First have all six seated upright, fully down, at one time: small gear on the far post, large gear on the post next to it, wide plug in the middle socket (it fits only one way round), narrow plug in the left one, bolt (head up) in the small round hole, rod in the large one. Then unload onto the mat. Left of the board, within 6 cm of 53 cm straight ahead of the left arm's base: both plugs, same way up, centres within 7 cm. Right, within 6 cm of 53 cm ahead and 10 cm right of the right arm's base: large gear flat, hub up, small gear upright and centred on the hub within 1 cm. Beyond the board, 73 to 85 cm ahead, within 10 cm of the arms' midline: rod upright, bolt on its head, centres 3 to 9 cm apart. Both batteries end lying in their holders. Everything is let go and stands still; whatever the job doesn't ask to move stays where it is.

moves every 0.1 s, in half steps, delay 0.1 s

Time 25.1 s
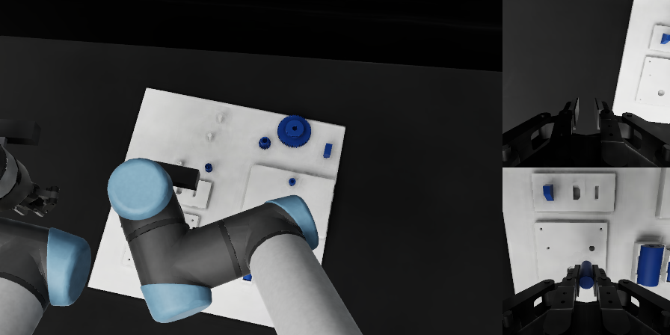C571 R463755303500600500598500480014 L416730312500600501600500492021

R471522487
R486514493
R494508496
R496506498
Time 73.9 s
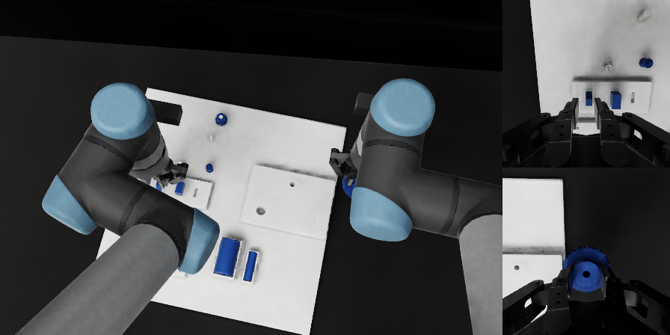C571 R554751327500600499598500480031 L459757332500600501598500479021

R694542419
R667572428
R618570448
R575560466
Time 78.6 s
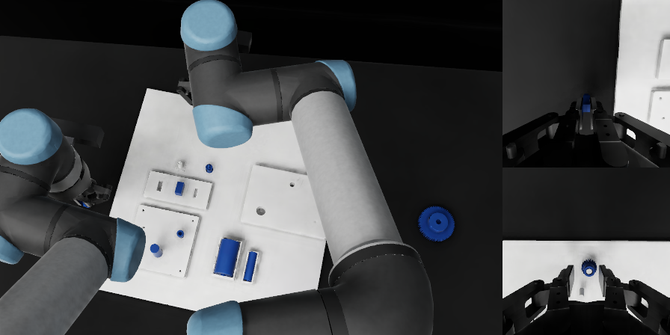C571 R485759365500600500598500480031 L428761324500600500598500480009

R504498498
R504498498
R504498498
R504496500
R504496500
R504496502
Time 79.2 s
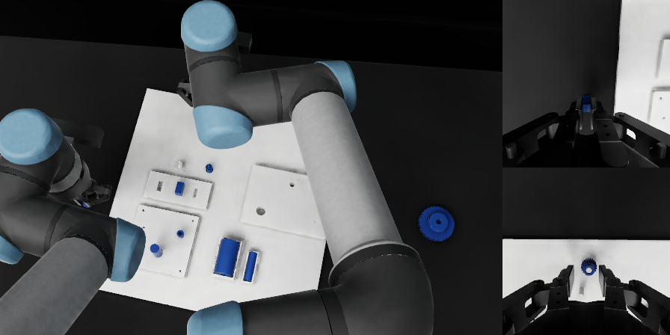C571 R485759364500600500598500480031 L428761324500600500598500480009

R502496502
hold
hold
hold
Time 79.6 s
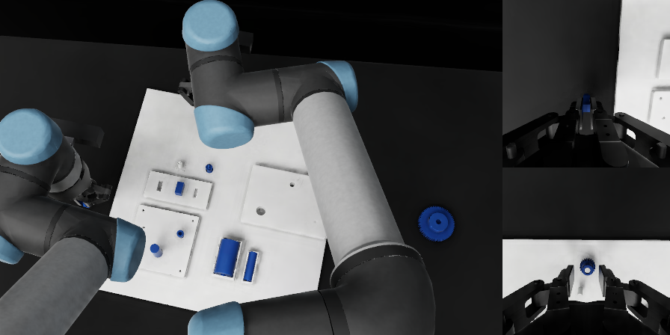C571 R486759364500600500598500480031 L428761324500600500598500480009

hold
R500510500
R502520498
R502524498 L500502500
R502526498 L500506500
R502522496 L500510500
R502518496 L500512498
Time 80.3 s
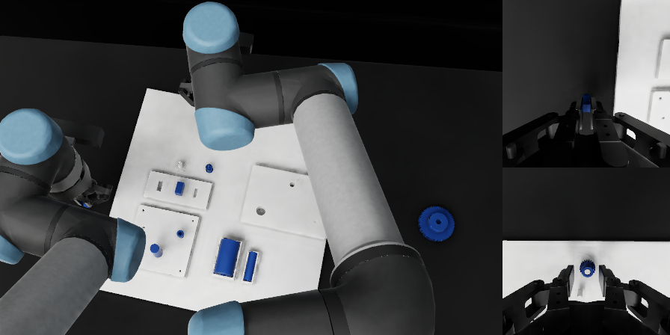C571 R486760365500600501598500480031 L428761324500600500598500480009

R502516496 L500512498
R502514496 L500512496
R502514496 L500510496500502500514
R502512498 L498508496500502500512
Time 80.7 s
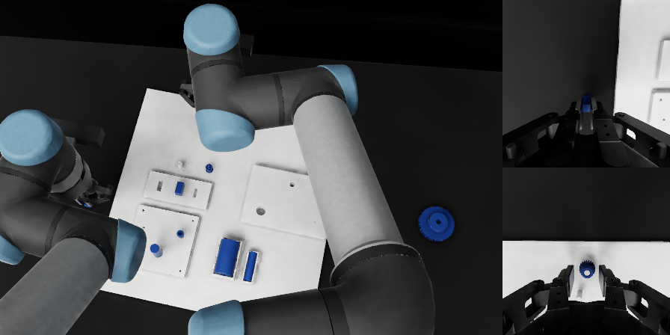C571 R486761364500600501598500480031 L428761324500600501598500480009

R502508498498500500469 L498490496500502500512
R500506500498500500469 L498474496498502500512
R500502500498500500469 L506468498498500500505
R498498502 L514464501
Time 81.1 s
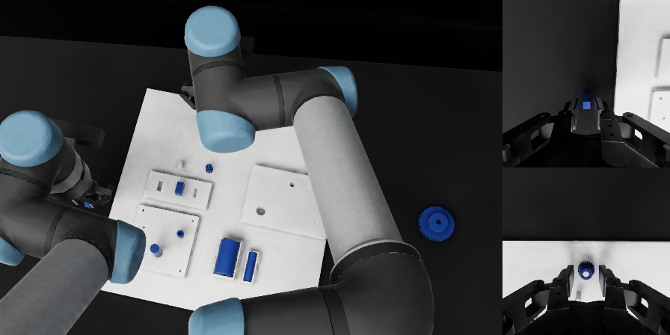C571 R486763364500600500598500480017 L428760324500600500598500479021

R498480504500498500483 L558470509500500500506
R498466504500498500486 L603478515500500500506
R506434500502498500486 L653486523500500500506
R514406495502500500486 L690492529500500500506
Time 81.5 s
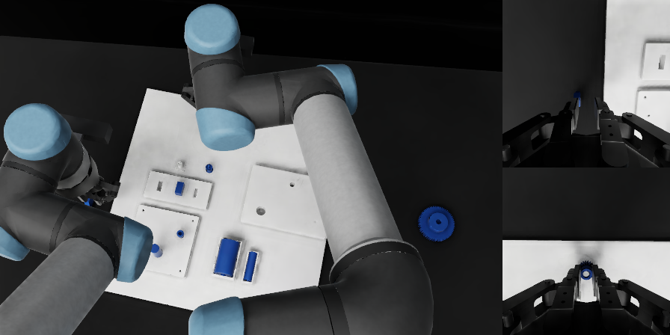C571 R486761364500600499598500480014 L436757325500600500598500479026

R557410475 L702496531
R598426453 L704500529
R643450431 L661502522
R674468412 L619506514
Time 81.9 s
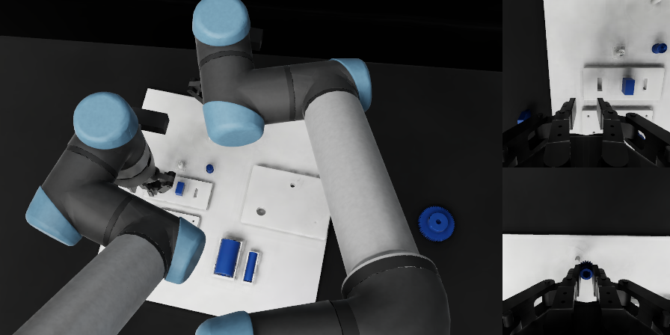C571 R494752361500600499598500480014 L459756329500600500598500479027

R694480401 L572506509
R705486394 L540506504
R711488390 L520504503
R713490388 L510504502
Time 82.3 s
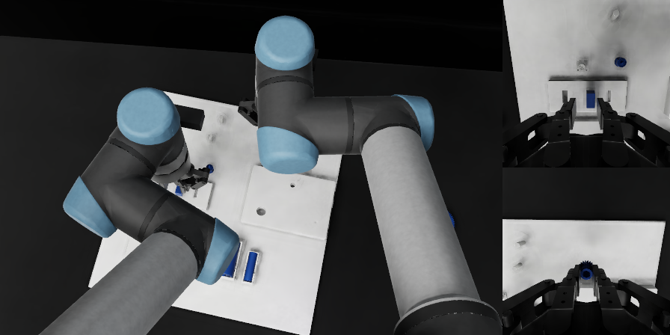C571 R517751349500600499598500480014 L468757330500600500598500479027

R713490388 L504502500
R713492386 L500502500
R713492386
R713492386
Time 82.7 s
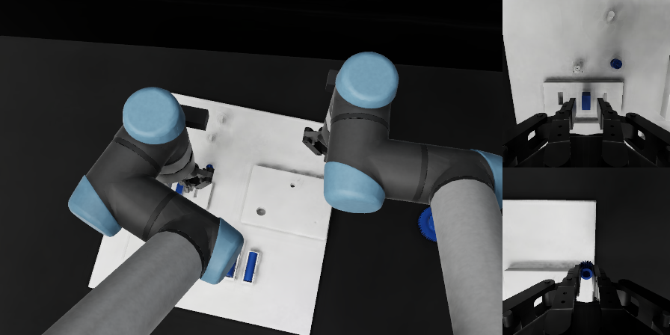C571 R543751336500600499598500480014 L469757330500600500598500479027

R711492388 L496500500
R711494388 L496500500
R684516401
R658538413
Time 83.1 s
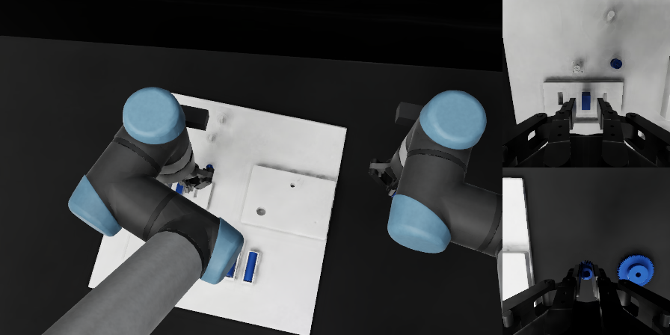C571 R568751323500600499598500480014 L469757330500600500598500479027

R609540437
R570536459
R539522476
R519514487
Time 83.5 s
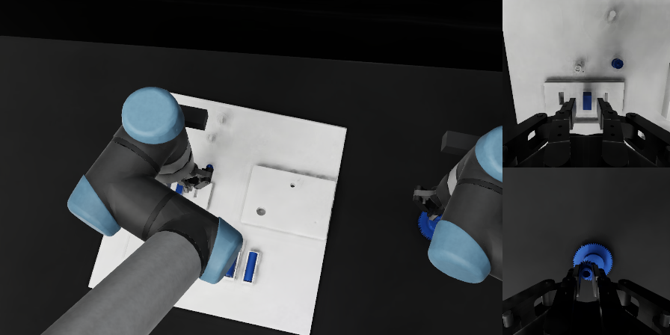C571 R581755316500600500598500480014 L468757330500600500598500479027

R510506494
R504502498
hold
hold
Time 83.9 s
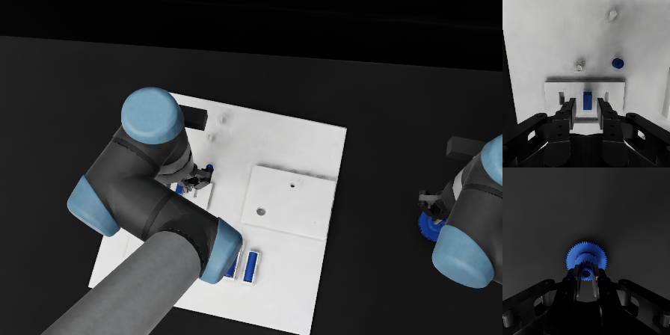C571 R582756315500600500598500480014 L468757330500600500598500479027

hold
L502508500502502500500
L504520500
L504526500
L502532498
L502526498
L502520498
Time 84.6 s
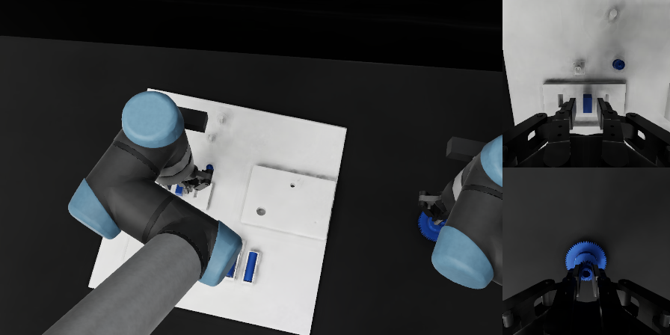C571 R582756315500600500598500480014 L468760330500600501598500479027

L502514498
L502510498
L502508498
L502506498
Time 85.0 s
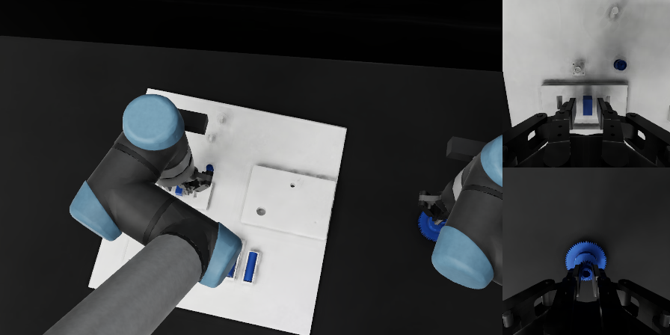C571 R582756315500600500598500480014 L468761330500600501598500479027

L502504498498502500473
L502502500498500500473
L502500500500500500473
L502498502
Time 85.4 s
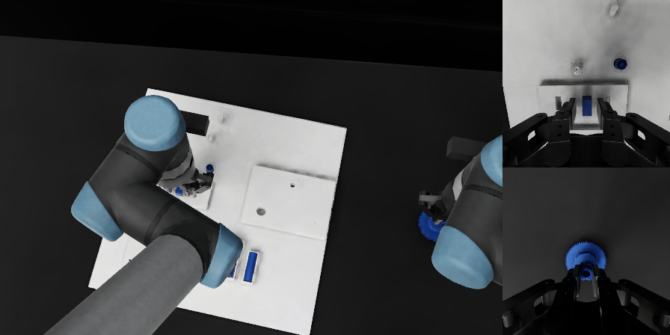C571 R582756315500600500598500480014 L468762330500600500598500478014

L502480504500498500486
L502464504500498500489
L486450507500498500489
L468440507500498500489
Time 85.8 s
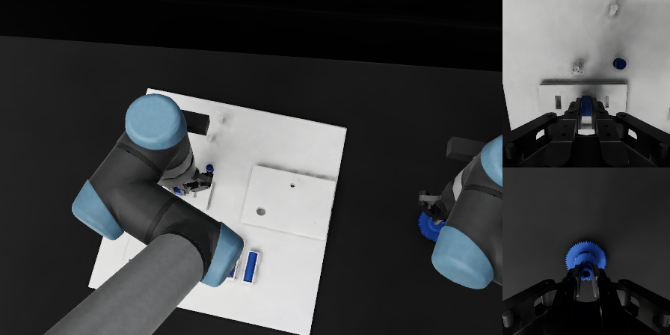C571 R582756315500600500598500480014 L468760330500600500598500479011

L416450510
L367462514
L321474516
L289484518
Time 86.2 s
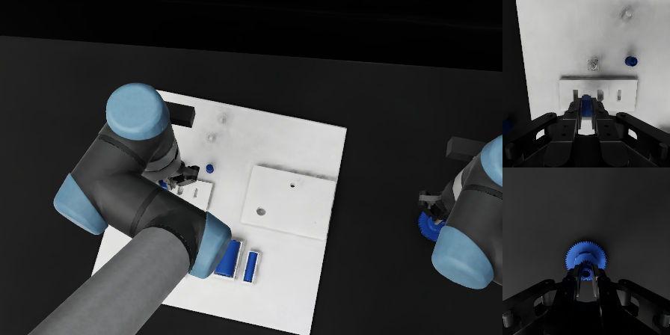C571 R582756315500600500598500480014 L458755331499600500598500479011

L284502514
L290516512
L338530508
L382540504
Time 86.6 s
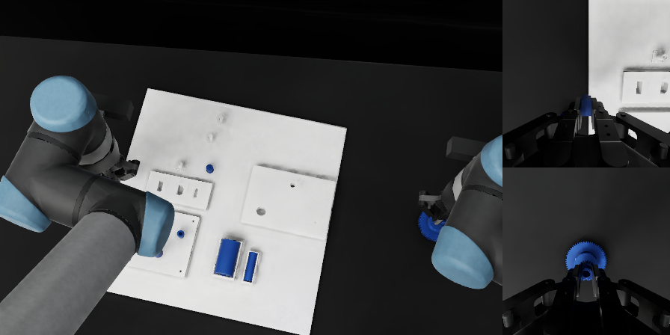C571 R582756315500600500598500480014 L434756333500600500598500479011

L426534501
L458524500
L476514499
L486508499
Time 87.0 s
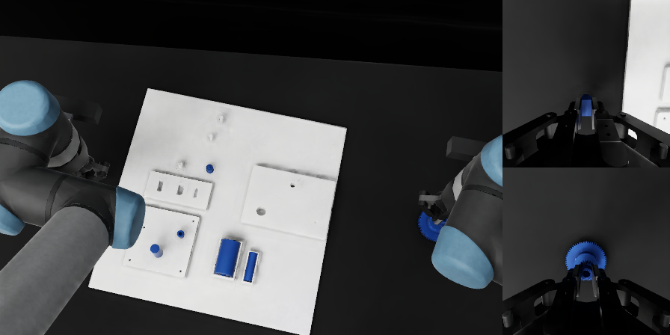C571 R582756315500600500598500480014 L426759333500600500598500479011

L490504498
L492502498
L494502498
hold
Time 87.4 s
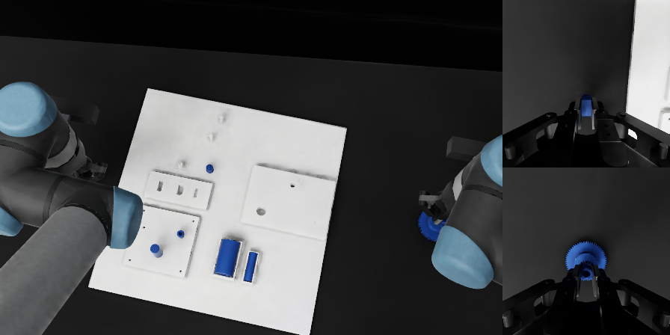C571 R582756315500600500598500480014 L425760333500600500598500479011

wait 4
R500504500 L502502500
R500508502 L502506500
R500512502 L502510500
R498516504 L502514500
